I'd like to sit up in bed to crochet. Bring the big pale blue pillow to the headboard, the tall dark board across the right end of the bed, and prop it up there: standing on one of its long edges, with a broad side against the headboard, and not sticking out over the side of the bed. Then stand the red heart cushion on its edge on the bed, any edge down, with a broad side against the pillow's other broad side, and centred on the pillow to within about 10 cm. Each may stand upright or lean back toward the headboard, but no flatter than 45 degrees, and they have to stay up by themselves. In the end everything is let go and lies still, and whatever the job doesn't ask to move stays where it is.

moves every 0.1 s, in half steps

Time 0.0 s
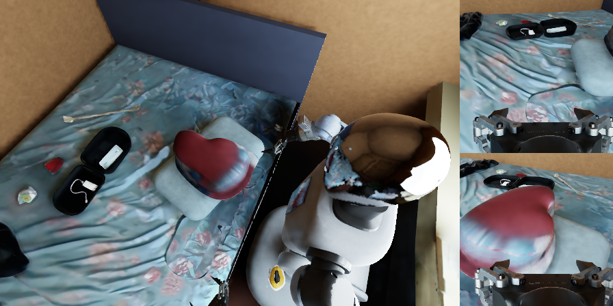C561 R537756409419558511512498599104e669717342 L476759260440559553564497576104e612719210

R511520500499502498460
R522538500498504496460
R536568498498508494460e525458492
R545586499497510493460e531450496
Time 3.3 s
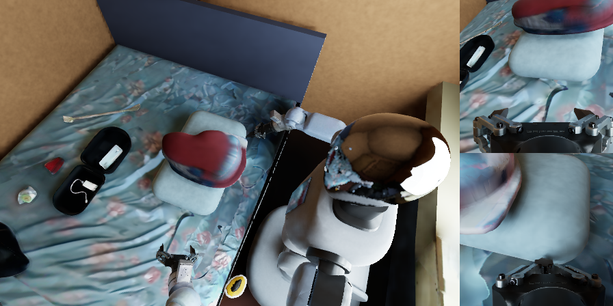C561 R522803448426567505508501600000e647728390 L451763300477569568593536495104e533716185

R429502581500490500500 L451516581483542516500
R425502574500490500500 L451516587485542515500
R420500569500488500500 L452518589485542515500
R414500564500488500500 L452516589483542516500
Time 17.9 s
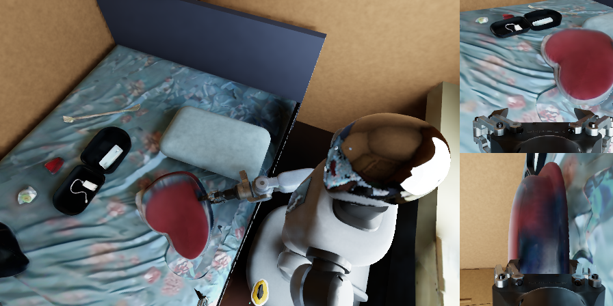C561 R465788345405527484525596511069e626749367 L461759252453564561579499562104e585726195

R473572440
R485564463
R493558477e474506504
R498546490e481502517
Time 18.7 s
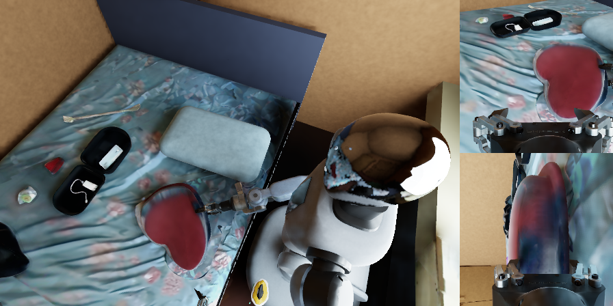C561 R462802338405527483526596511069e618752365 L461759252453564561579499562104e585726195

R500502496
hold
hold
hold
R499500498500498500535
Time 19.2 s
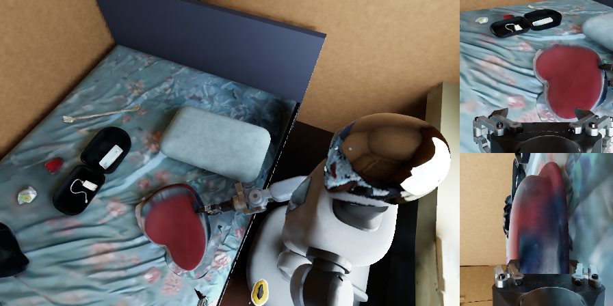C561 R462802337405527483526596511071e618752365 L461759252453564561579499562104e585726195

R499500498500498500535
R500502500500498500530
R504506500501500497512
R503506501
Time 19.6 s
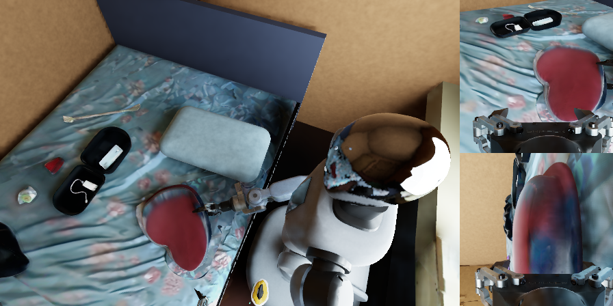C561 R462802337405527483526596510103e618752365 L461759252453564561579499562104e585726195

hold
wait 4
R510500503
R517500504
R540498507
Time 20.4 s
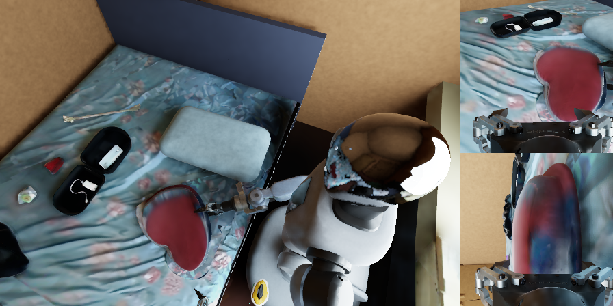C561 R465802337405527482526596511103e621751366 L461759252453564561579499562104e585726195

R557498513e549480525
R566490518500504496500e560474525
R565476516499506492500
R552442526498520479500
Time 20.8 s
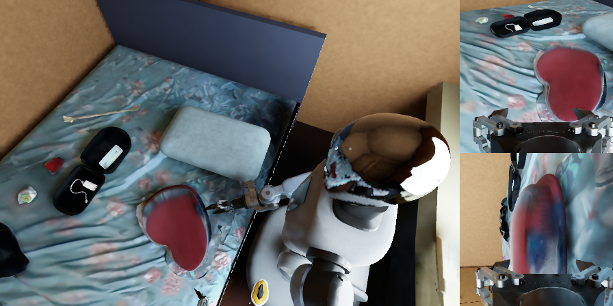C561 R478800342407534487533594510103e630747369 L461759252453564561579499562104e585726195

R539420542500532468500
R496412558497536467500
R466436581497540462500
R440456602501544461500
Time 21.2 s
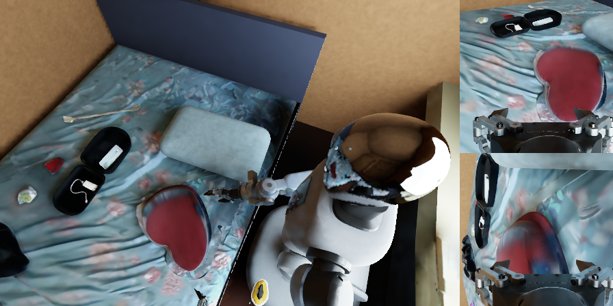C561 R479791354419558508558581500103e629749364 L461759252453564561579499562104e585726195

R429470605500544459500
R424480609500542459500
R425488611500542457500e288498542
R446514596500534468500e343480556
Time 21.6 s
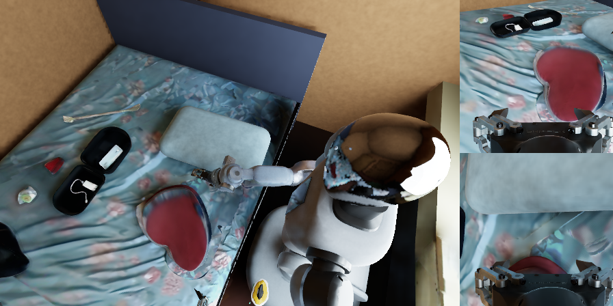C561 R465787378451581531578557475103e589754365 L461759252453564561579499562104e585726195

R461532583502522478500
R498572557500512485500
R507582544500506494500
R520582528e526498526
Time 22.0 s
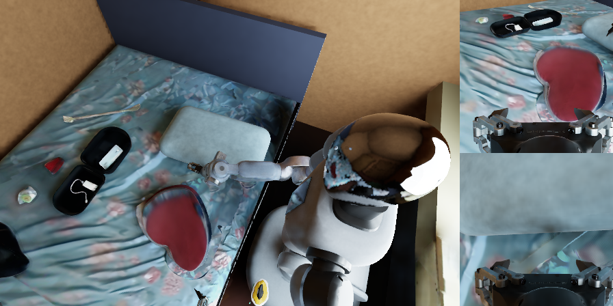C561 R463799389460585535580551469103e581752369 L461759252453564561579499562104e585726195

R517562525e521496530
R508530514
R505512502
R502504499
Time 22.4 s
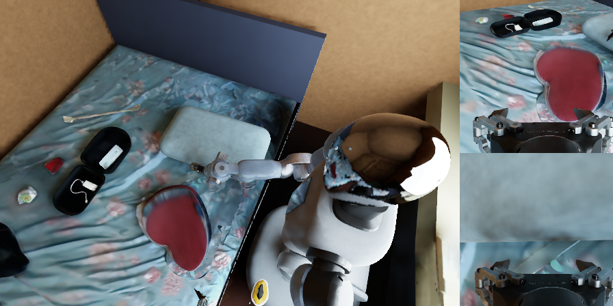C561 R464805392461585535581550469103e582752373 L461759252453564561579499562104e585726195

R502504499
R502504499
hold
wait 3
R507500512
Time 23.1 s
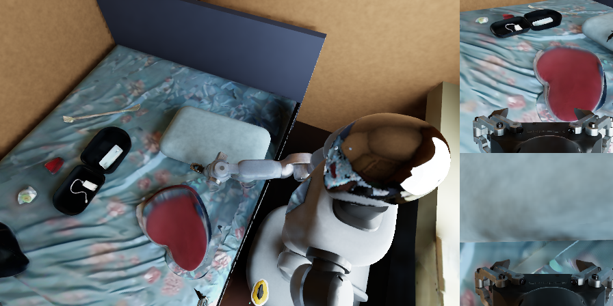C561 R465805392461585535581550469103e583752373 L461759252453564561579499562104e585726195

R512500525
R517498541
R519498546e525492535
R521498552e525490540
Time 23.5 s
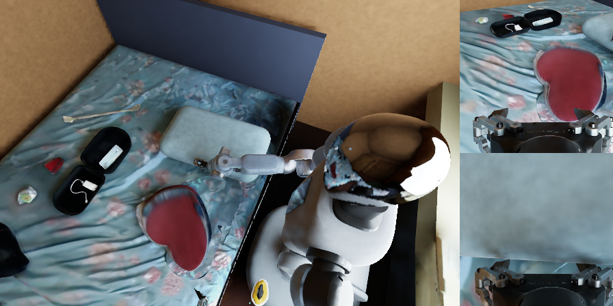C561 R468806398461585534581550469103e586751377 L461759252453564561579499562104e585726195

R521496556504500500500
R528496579510506498500
R537498595513510495500
R543498605515512494500
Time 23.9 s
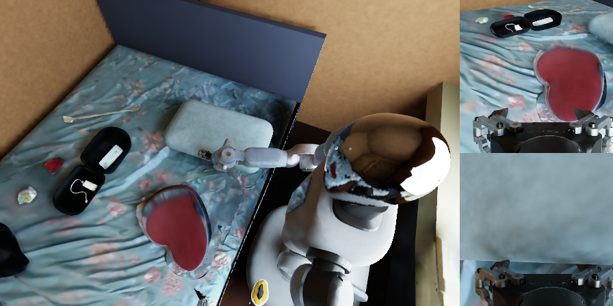C561 R474805414464584541581550469104e591749383 L461759252453564561579499562104e585726195

R547498608515512494500
R547498610515512494500
R546500611517512493500e514498507
R545500609517514493500e508500499
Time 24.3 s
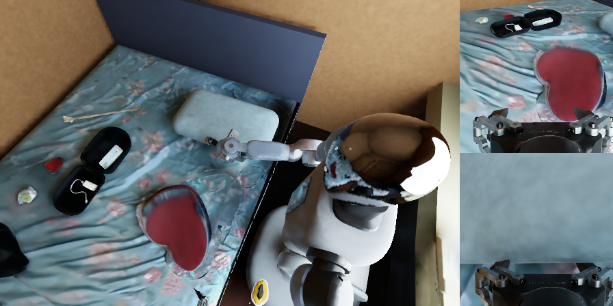C561 R482805433470581551581550469104e594748387 L461759252453564561579499562104e585726195

R544500603517514493500
R545500605520516492500
R547498608524518490500
R543498605524518490500e480502493
